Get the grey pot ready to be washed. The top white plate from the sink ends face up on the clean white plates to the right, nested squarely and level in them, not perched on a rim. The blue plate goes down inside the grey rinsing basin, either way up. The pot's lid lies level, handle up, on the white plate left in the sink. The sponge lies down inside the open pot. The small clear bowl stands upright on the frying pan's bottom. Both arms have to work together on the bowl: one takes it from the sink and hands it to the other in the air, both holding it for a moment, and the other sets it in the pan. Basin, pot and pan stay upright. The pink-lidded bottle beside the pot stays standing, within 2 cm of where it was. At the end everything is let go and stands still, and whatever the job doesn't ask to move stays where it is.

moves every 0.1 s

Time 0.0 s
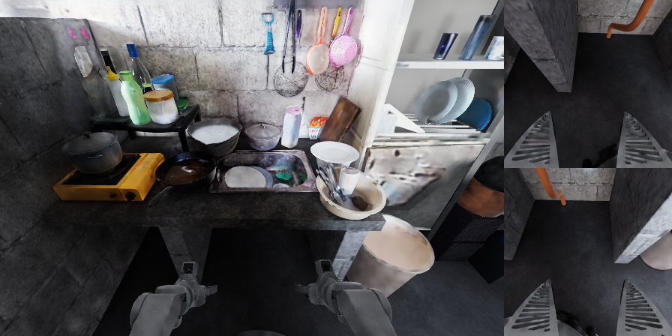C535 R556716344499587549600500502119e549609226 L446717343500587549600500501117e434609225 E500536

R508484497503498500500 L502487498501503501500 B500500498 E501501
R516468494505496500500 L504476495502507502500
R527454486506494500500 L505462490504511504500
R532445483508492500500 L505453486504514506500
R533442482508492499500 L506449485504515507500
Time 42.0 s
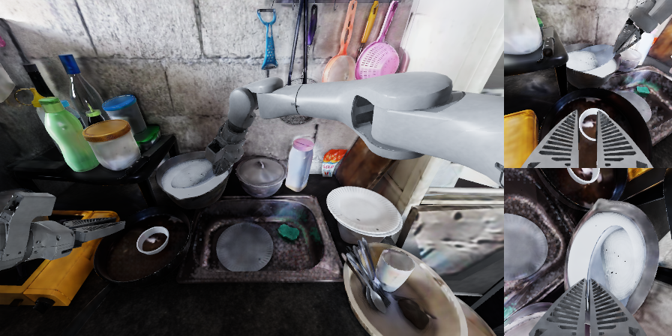C536 R464618403464590526425456549004e553538317 L406614343538559572590493458031e387557199 E500536

R492527498497499496496
R497516499
R499507500
R501502501
R501502501
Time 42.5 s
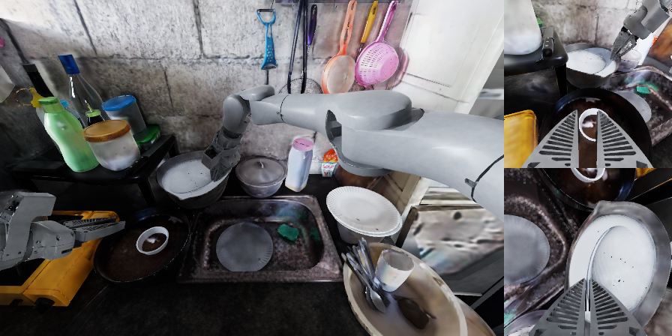C536 R463623402466591524423459549005e543543314 L406614343538559572590493458031e387557199 E500536

R501501501
R501501501
R501501501
R502501501
R502501501500500500514
R502501501500501500514
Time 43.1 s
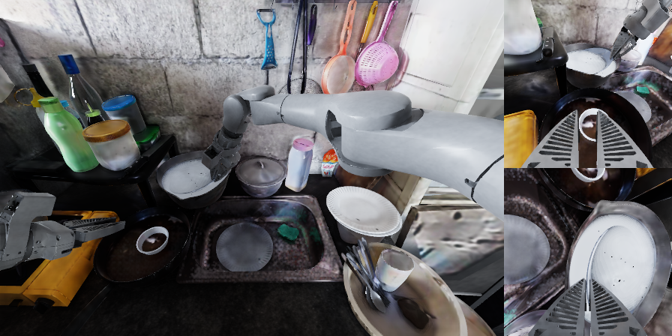C536 R463623402466591524423459549010e543543314 L406614343538559572590493458031e387557199 E500536

R501501501500500500511
hold
hold
hold
hold
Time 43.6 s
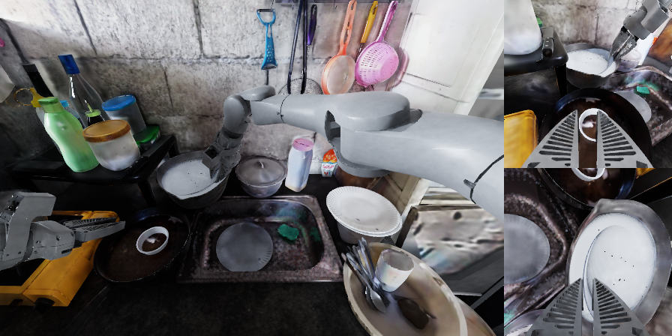C536 R463623403466591524424459549017e544542315 L406614343538559572590493458031e387557199 E500536

R503492497
R506483495
R517466496499506503500
R524456495498511506500
R527466503497518512500
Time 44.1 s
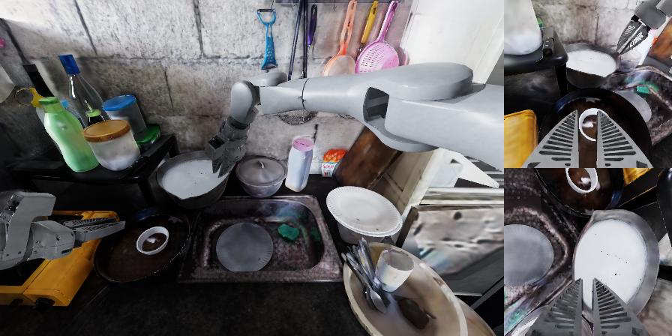C536 R468612399463589525431455557017e561535318 L406614343538559572590493458031e387557199 E500536

R526482508496523516500
R527494509495525516500
R525497507494525516500
R525498506494525516500e537523488
R525500506494525516500e534527486
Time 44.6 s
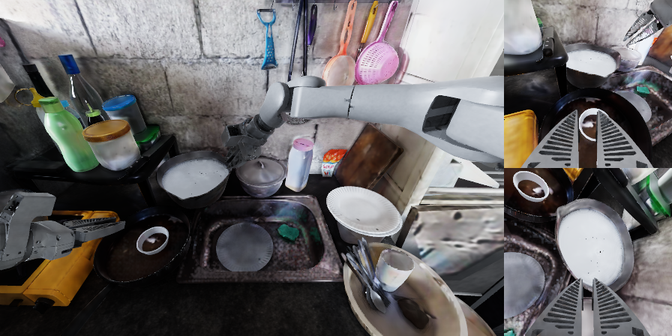C536 R478606403450578537476446581017e583539314 L406614343538559572590493458031e387557199 E500536

R527506504493524516500
R526505504493524516500
R526504506493524516500
R527507507493524516500
R528509509493524516500
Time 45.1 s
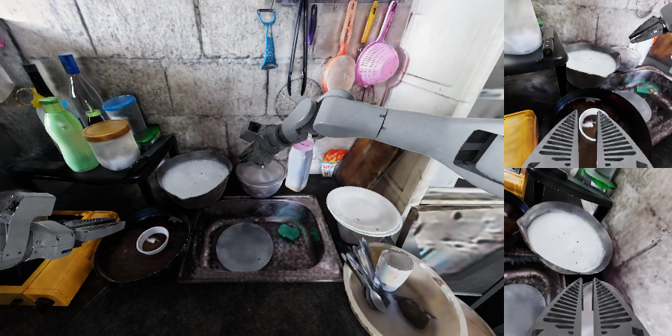C536 R489605408446566552528456585017e594552306 L406614343538559572590493458031e387557199 E500536

R528512510493524516500
R528514512493524515500
R528516513493523515500
R528516515493523516500e496536482
R528517518493523516500e492536482
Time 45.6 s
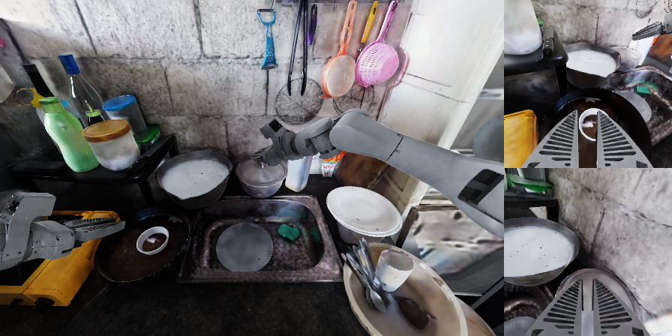C536 R503607418454557568571478567017e595567299 L406614343538559572590493458031e387557199 E500536

R525523513492521515500
R522518514493520515500
R516510512496516512500
R510508507497511508500
R504504503498505504500
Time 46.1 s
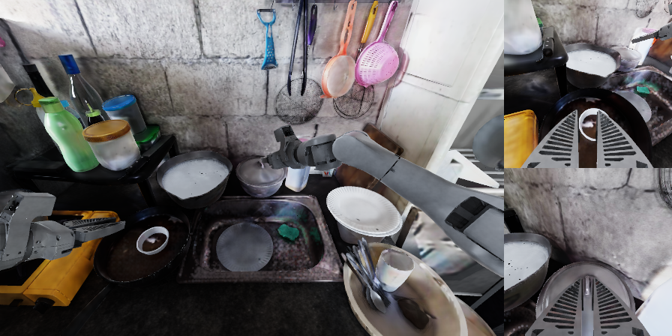C536 R512613424463554575589498545017e591577294 L406614343538559572590493458031e387557199 E500536

hold
hold
R499498500
R500498500
hold
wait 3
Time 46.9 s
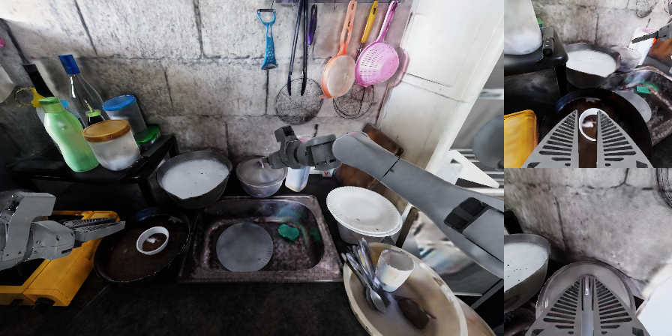C536 R512613424463554575590499545017e590577294 L406614343538559572590493458031e387557199 E500536

R495509508501500501523
R491518516501500501523
R488524515500499500513
R489518516
R493509510
